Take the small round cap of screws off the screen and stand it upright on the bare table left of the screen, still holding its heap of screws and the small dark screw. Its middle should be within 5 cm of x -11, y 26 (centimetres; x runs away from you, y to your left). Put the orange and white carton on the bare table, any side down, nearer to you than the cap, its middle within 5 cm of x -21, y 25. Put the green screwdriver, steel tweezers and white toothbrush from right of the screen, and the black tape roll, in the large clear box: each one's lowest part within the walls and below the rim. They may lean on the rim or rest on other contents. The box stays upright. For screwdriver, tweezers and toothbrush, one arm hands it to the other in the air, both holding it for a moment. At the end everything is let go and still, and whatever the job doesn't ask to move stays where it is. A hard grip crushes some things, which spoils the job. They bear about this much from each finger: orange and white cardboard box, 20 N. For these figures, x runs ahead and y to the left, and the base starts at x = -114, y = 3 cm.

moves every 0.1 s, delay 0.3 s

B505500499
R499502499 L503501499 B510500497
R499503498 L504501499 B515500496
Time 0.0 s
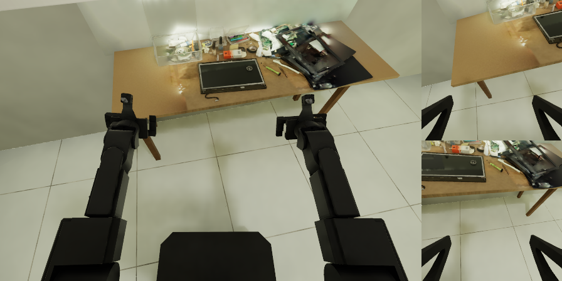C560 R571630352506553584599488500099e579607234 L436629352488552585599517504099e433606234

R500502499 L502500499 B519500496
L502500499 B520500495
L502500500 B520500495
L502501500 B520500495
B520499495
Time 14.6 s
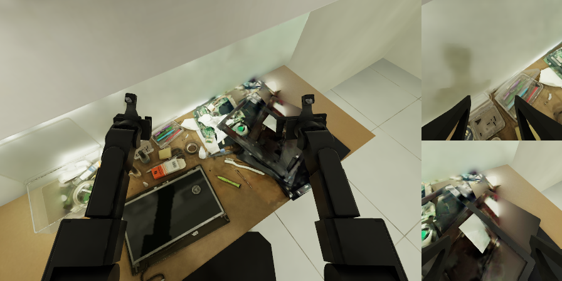C560 R574636350506553584599488501099e583613232 L444636346491560580599517499054e437612230

L537510459480515505500
L538512457479514505500
L539512457479514505500
L543513456478515503500
L546514456478515503500
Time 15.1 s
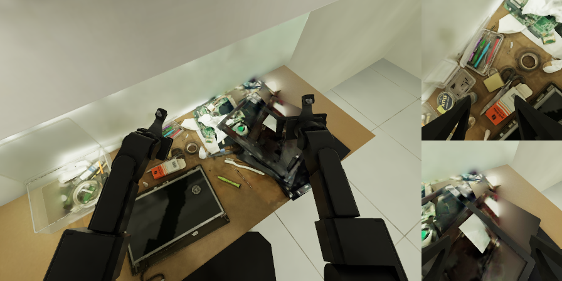C560 R574636350506553584599488501099e583613232 L462643326500586552593519469054e437612227

L546515461481513502500
L543518466482512501500
L530525473485509501500
L499531488492512511500
L501534492493503504500e497497514
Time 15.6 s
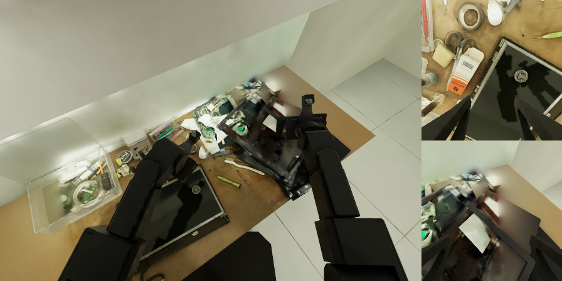C560 R574636350506553584599488501099e583613232 L490651301510599509582497443054e440613230

L504535494496502502500e498497512
L499527502499502503500
L494523504
L495512505
L497503505
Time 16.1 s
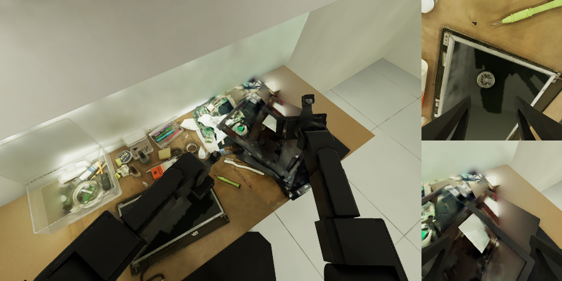C560 R574636350506553584599488501099e583613232 L492665296502600500575499433054e435611239

L498498506
L499498506
L499498506
L499499504
hold
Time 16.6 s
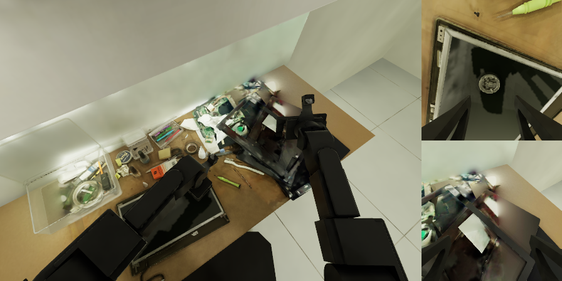C560 R574636350506553584599488501099e583613232 L490669296500600499575499434054e435610240

hold
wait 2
L500502501
L500503501
L499506500
L499509499
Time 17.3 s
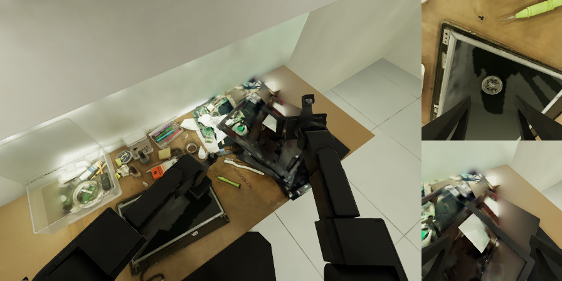C560 R574636350506553584599488501099e583613232 L490669297500600500575500434054e435610240

L499512498
L499512498e497498505
L500512498e496498507
L501510499
L496509499
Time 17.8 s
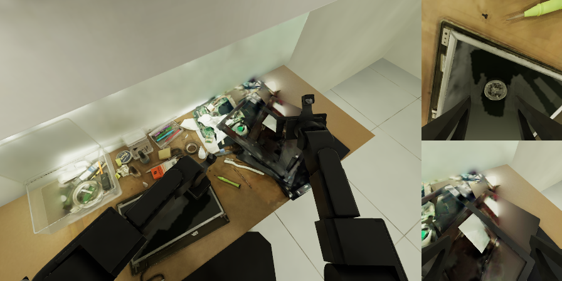C560 R574636350506553584599488501099e583613232 L489673297500600501576501435054e435610241

L497508497
L498505498
L499502498
hold
hold
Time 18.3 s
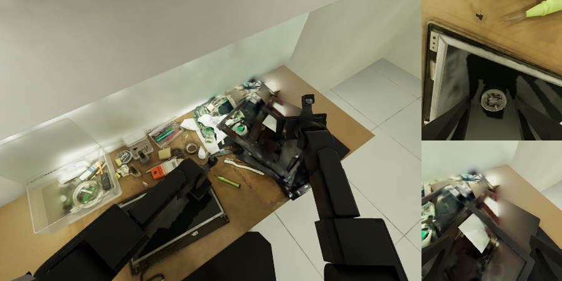C560 R574636350506553584599488501099e583613232 L490677297500600501575501434054e435610243

L500500499500501499495
L500500499500501499495
L499500499500501500490
L498500499500500500490
L498500500500500500490
L498501500500500500490
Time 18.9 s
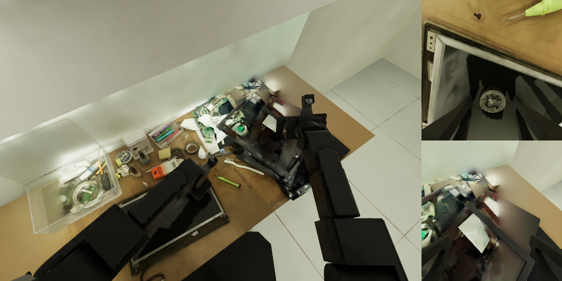C560 R574636350506553584599488501099e583613232 L490677297500600501575500434046e435610243

L499501500500500500490
L500500500500500500490
L500500500500500500490
L500500500500500500490
L500500500500500500495
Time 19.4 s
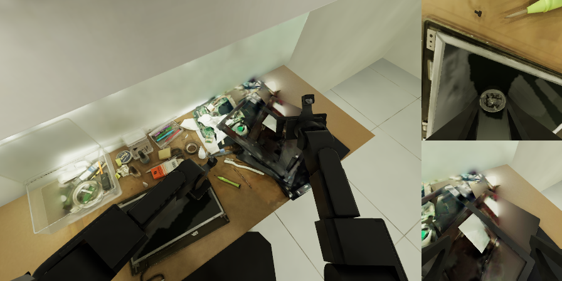C560 R574636350506553584599488501099e583613232 L490677297500600501575500434030e435610243

L500500499500500500495
L499499499500500500495
L499497499500500500505
L495495497
L492492495
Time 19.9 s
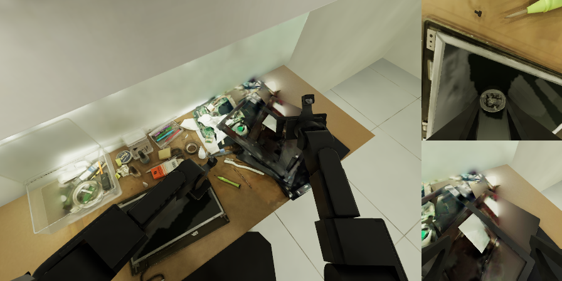C560 R574636350506553584599488501099e583613232 L490677297500600501575500434029e434610243

L485492490
L479493485
L468499476
L463503471e465489478
L460503471e463485478
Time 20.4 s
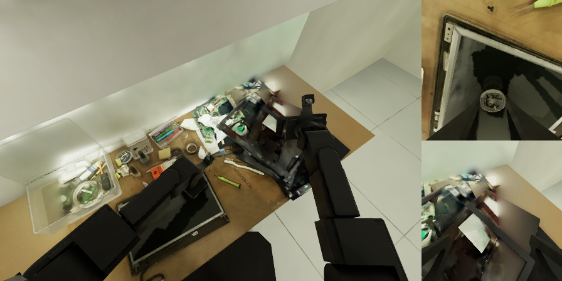C560 R574636350506553584599488501099e583613232 L485673297500600502575501433030e430608241

L458502474
L463502471
L463503469
L459502473
L458502474
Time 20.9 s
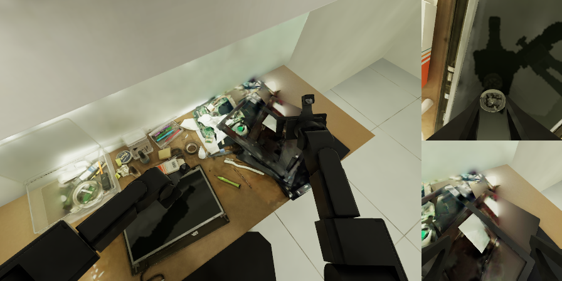C560 R574636350506553584599488501099e583613232 L465673288500600502575502433030e413601233

L459502472
L460503470
L460503471
L460503472
L458502472
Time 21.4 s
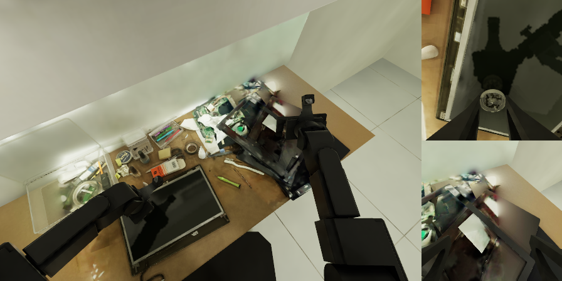C560 R574636350506553584599488501099e583613232 L445674278500600502575501433030e399591223

L457503471
L457504470497500502500
L457505470497499502500
L460507471497499501500
L463508473497499502500
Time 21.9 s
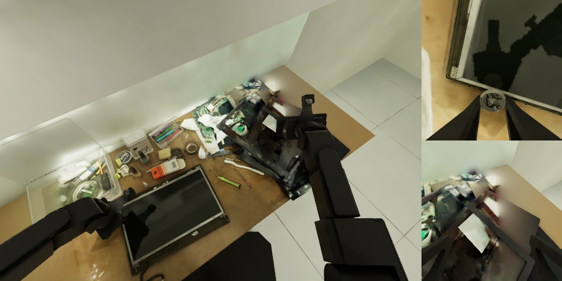C560 R574636350506553584599488501099e583613232 L426673269501600503574501433030e388579217

L472509478497499502500
L480510481
L488511485
L493511486
L497509488
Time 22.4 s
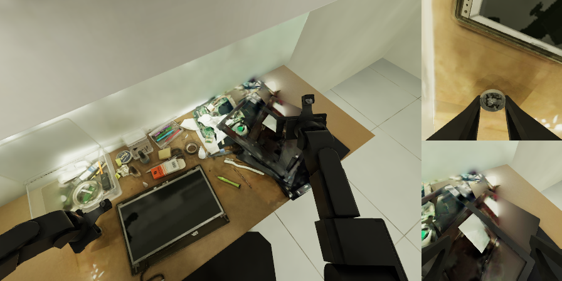C560 R574636350506553584599488501099e583613232 L411675261501600502574501433030e382570214

L501508490
L503507492
L502505493
L502504494
L503504494
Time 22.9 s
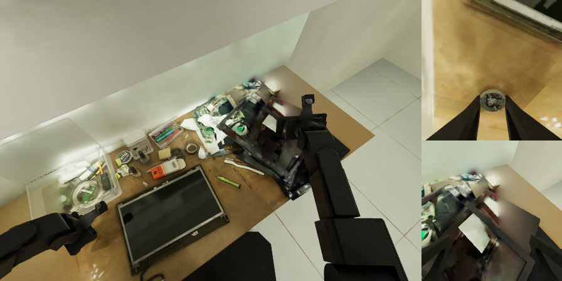C560 R574636350506553584599488501099e583613232 L407677260499600502575502433030e382570214

L504504494
L503504494
L504504495
L504503495
L503502495
L501501497
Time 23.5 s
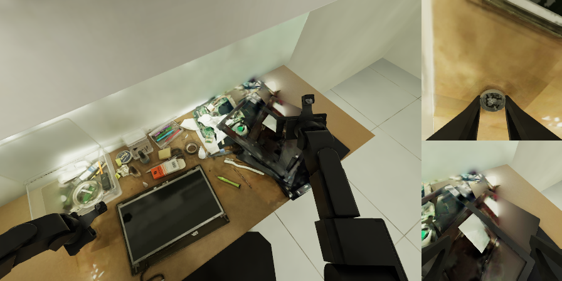C560 R574636350506553584599488501099e583613232 L406677260499600502574502433030e382570214

hold
hold
hold
R499500500500500500460 L501500500501500500527
R500500500500500500460 L501500500501500500527
